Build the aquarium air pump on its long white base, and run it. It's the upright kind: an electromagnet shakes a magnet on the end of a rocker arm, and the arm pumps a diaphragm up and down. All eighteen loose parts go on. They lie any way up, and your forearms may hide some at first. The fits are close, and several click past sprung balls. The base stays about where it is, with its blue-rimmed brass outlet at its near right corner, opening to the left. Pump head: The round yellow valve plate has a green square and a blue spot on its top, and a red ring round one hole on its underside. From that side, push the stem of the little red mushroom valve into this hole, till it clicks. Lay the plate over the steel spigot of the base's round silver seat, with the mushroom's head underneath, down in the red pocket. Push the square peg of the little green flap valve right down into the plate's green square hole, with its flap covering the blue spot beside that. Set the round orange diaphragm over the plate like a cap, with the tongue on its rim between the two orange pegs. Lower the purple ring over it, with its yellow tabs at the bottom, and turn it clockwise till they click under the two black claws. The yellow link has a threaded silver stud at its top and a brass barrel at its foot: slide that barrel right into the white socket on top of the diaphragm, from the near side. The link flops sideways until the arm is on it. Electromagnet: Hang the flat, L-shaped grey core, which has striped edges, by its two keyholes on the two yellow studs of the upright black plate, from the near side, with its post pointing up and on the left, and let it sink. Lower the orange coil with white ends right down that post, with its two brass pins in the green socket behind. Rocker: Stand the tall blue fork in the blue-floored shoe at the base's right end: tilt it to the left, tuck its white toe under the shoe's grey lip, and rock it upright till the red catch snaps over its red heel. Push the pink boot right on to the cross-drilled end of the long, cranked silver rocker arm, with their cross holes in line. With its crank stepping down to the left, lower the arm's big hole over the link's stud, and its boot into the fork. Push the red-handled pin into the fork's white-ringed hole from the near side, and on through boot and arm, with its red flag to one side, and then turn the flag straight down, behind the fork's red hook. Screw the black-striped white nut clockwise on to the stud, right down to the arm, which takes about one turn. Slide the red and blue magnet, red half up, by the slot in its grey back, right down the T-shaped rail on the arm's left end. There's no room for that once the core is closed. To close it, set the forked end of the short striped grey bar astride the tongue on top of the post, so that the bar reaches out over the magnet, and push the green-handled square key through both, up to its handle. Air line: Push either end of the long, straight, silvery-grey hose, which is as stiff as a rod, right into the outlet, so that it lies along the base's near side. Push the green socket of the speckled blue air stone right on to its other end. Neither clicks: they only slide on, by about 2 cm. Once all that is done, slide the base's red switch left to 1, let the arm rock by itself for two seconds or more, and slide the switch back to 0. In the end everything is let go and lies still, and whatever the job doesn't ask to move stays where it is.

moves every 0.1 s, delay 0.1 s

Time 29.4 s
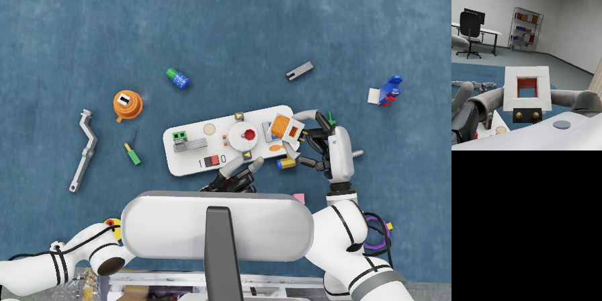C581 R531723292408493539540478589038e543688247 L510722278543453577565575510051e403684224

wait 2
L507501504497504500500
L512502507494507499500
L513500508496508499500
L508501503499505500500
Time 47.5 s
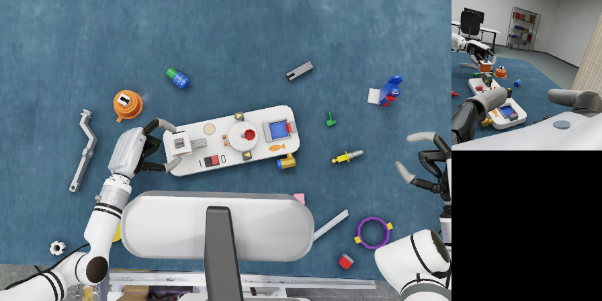C581 R586725282409493540541477589043e579702235 L469753290595527519480502598059e402690209

L480499488500502505500
L477502480500504508500
L475503481500503507500
L480505479500504509500
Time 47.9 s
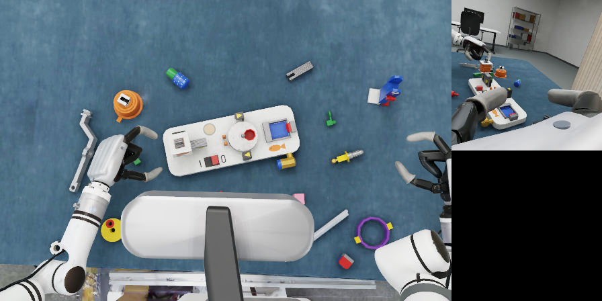C581 R586725282409493540541477589043e579702235 L460753285593533516483500599063e397683207

L480508474499505512500
L481508475499504511500
L481507475499505511500
L480508472499506512500
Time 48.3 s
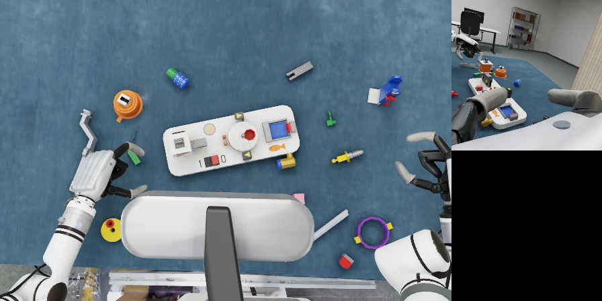C581 R586725282409493540541477589043e579702235 L452756276588546510489499599063e394677203

L481507475500505511500
L482507475500505511500
L480508473500505512500
L481508475499504511500
